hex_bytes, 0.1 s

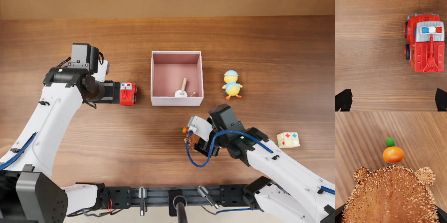R 116 728 136, -41 89 19, 43 1 90, 75. L -207 640 262, 0 96 26, 100 1 -1, 79. Camera 780, 0 95 30, 100 0 0

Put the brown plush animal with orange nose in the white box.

8037F9806800800800A37800800800800800800210
